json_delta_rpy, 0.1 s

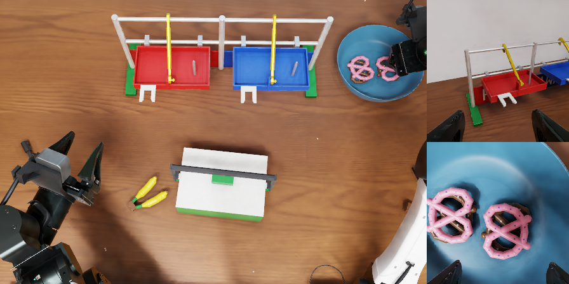R 513 -384 88, 34 10 -93, 27 -96 -1, 61. L 256 255 239, 93 -36 -3, -36 -93 0, 51. Camera 28 32 901, 33 1 -94, 1 -100 -1

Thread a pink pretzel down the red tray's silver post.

{"right": {"position": {"x": -0.1, "y": 0.5, "z": 1.3}, "rotation": {"roll": 0.0, "pitch": -0.2, "yaw": 0.1}}, "left": {"grip": 0.57}}
